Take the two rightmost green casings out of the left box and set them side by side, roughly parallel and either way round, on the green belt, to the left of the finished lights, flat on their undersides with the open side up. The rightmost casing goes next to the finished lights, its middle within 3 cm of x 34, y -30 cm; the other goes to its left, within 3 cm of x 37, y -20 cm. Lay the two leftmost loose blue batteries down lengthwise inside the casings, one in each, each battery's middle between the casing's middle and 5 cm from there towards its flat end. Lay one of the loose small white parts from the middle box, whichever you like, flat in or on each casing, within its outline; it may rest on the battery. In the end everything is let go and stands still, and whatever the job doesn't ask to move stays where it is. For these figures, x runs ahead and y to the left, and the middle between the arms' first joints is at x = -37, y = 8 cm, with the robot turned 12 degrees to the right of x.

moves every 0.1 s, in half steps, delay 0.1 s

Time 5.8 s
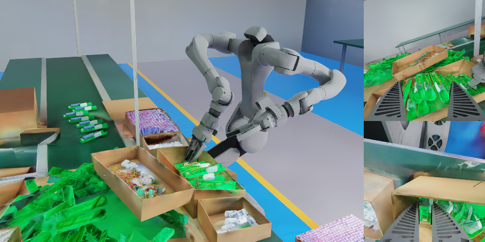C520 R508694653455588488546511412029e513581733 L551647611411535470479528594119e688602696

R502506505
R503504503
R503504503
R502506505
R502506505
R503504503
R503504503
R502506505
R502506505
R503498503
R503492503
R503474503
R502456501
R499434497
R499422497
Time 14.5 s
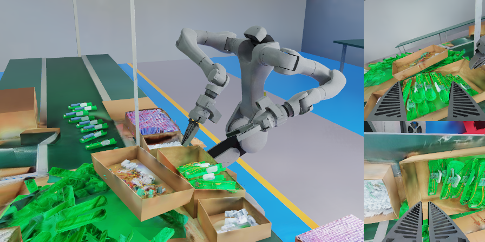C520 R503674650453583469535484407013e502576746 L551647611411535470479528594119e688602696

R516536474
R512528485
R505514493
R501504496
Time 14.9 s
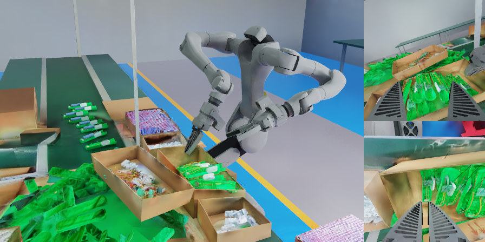C520 R506680645453582468535484408013e506580740 L551647611411535470479528594119e688602696

hold
hold
R494508498
R492514497
R488530493
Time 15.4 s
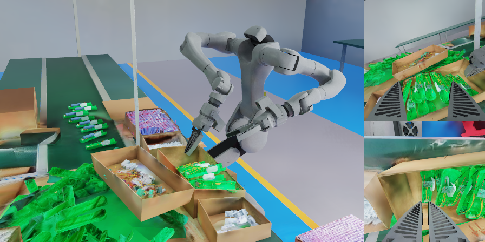C520 R506682645453582468535484408013e507581739 L551647611411535470479528594119e688602696

R485542490
R489546494
R493544495
R499536497
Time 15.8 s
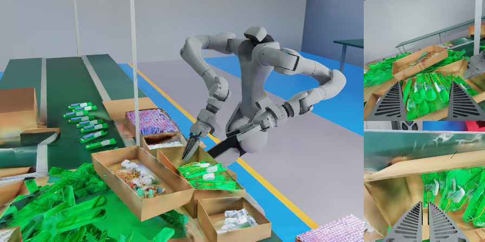C520 R503689644453582468534484407013e507585739 L551647611411535470479528594119e688602696

R503528499
R503522497
R501520496
R501518496
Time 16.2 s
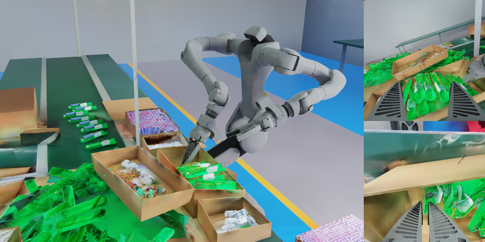C520 R503695644453582468535484408013e508590739 L551647611411535470479528594119e688602696

R501516496e500524504
R499512497e500522506
R501512503
hold
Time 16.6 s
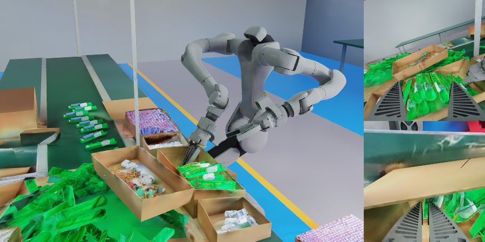C520 R503697643453582468535484408013e509593739 L551647611411535470479528594119e688602696

hold
R498500499500498500495
R498500499500498500495
R499500502500500500495
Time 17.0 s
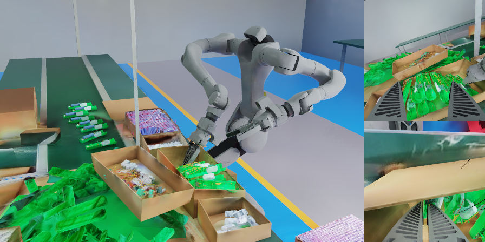C520 R503697643453582468535484408007e509593739 L551647611411535470479528594119e688602696

R499500502502500501495
R499500502502500501495
hold
hold
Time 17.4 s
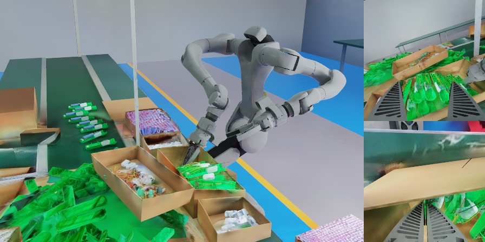C520 R503698643453582468535484408003e509593739 L551647611411535470479528594119e688602696

hold
R500500500500500500506
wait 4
R499496502
R497490503
R493476508
R490464511
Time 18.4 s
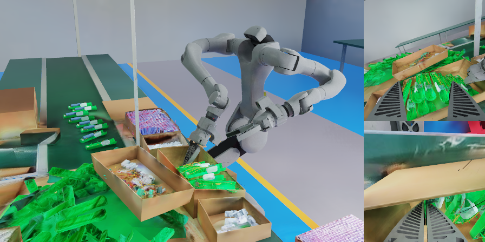C520 R503696644453582468536485408003e508591740 L551647611411535470479528594119e688602696

R488446515
R490430515
R489410517
R489398519
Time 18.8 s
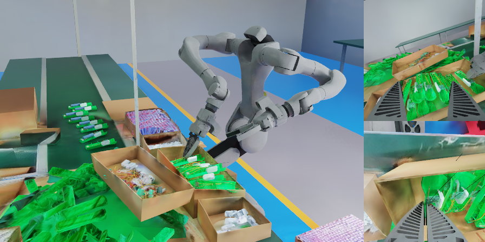C520 R503684648454583468536485408003e504583743 L551647611411535470479528594119e688602696

R489406517
R490422515
R491448512e498438510
R492466505e505444504
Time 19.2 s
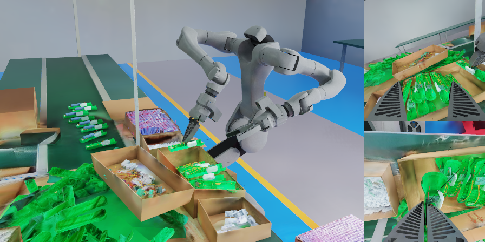C520 R503670651454583469535485408003e502572746 L551647611411535470479528594119e688602696

R491474497
R495488496
R499496497
R501496498
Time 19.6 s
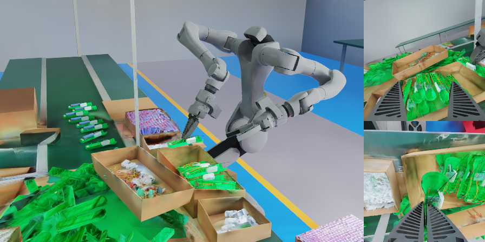C520 R502667651453582468535485408003e502567747 L551647611411535470479528594119e688602696

R499496497
R499496497
R499496497
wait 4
R494500511
R489500519
R473502545500498500500
R460502568500496500500e475462563
R446502595500496500500e469454591
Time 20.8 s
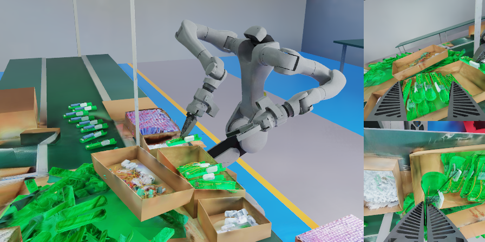C520 R498667659454582467537484409003e499563756 L551647611411535470479528594119e688602696

R436498611
R431498617500498500500
R433496618500496500500
R433496618500496500500
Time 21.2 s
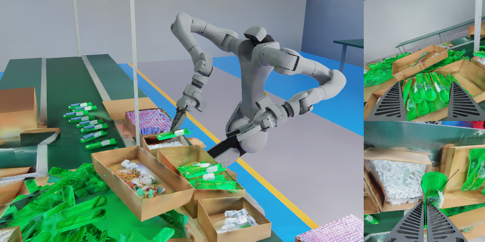C520 R484668683454582466540485410003e495556779 L551647611411535470479528594119e688602696

R434494614500496500500e513484654
R425494598500496500500e522496642
R418498585
R399498554498498499500
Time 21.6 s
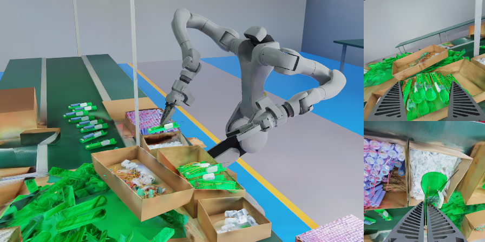C520 R470668703456583465543485411003e497553803 L551647611411535470479528594119e688602696

R388498533
R376502514
R369504496502498501500
R370512488
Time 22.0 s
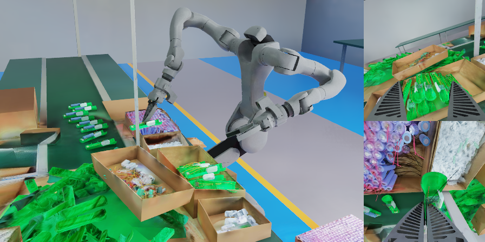C520 R444667705456581463545484412003e498554809 L551647611411535470479528594119e688602696

R374518490e475542463
R378524491503498499500e473552458
R381534494
R392550492
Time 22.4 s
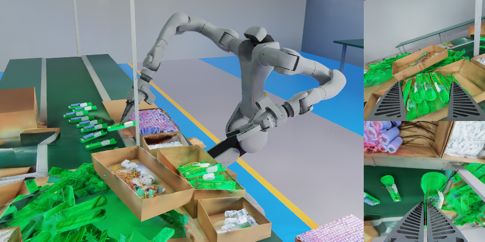C520 R417668702456581462546484412003e494562800 L551647611411535470479528594119e688602696

R404564488503498497500
R427596490
R440618489
R466620489e499616438
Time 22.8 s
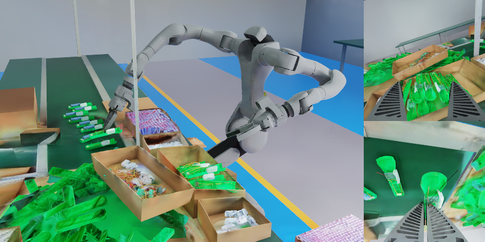C520 R398681699456581462546484413003e491577787 L551647611411535470479528594119e688602696

R482608491e509608446
R499590502
R510570502
R510546502
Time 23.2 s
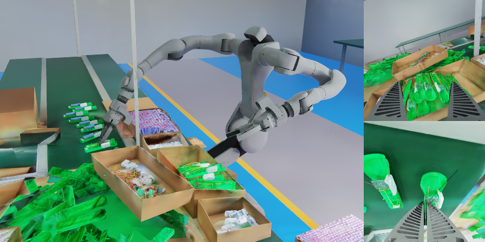C520 R394696698456582462546485413003e492592778 L551647611411535470479528594119e688602696

R509532503
R509522503
R508518503
R506514502
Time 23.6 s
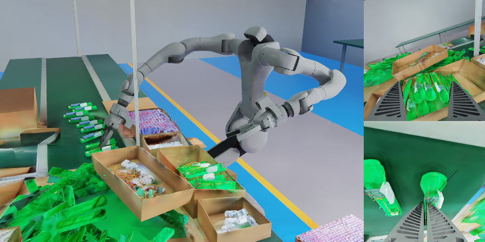C520 R395699698456582462546484413003e492595777 L551647611411535470479528594119e688602696

R506512502
R507512505501498498514
R507512505501498498512
R504508506501500498506
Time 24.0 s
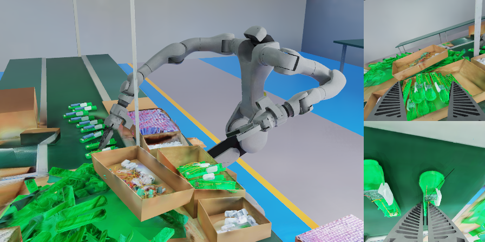C520 R395700698457582462547484413013e493596776 L551647611411535470479528594119e688602696

R503504503
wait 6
R500492500
R500484500
R502460501
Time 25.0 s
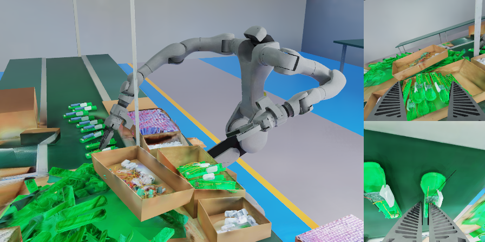C520 R396700698458582462547484413013e492595777 L551647611411535470479528594119e688602696

R498436499
R508414503501512498500
R525404507502522494500
R558406515503536486500
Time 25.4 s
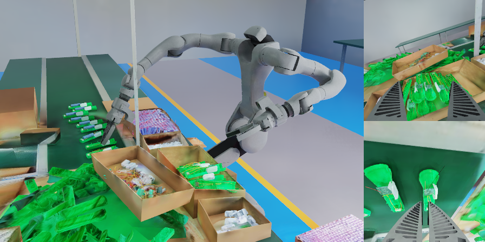C520 R401689700459585468539484409013e491584782 L551647611411535470479528594119e688602696

R579414527506550479500
R591426530507554475500e502456529
R592434528507556475500e503472516
R594458533508562473500
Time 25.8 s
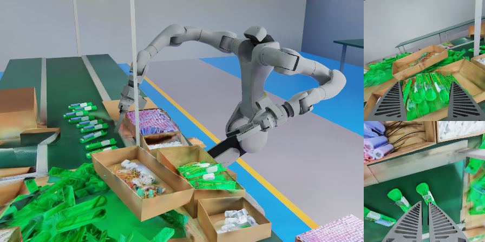C520 R421676707467594488498487401013e490573786 L551647611411535470479528594119e688602696

R593466526510564474500
R591476519510564472500
R593484515509566469500
R592490517509568469500
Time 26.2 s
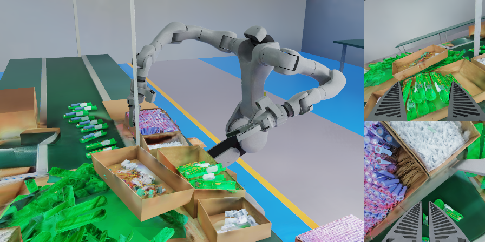C520 R441672713488599506451499413013e491571782 L551647611411535470479528594119e688602696

R595496520511566470500e504490461
R597500519511564470500e504488467
R592494517510562472500
R584504514508552477500
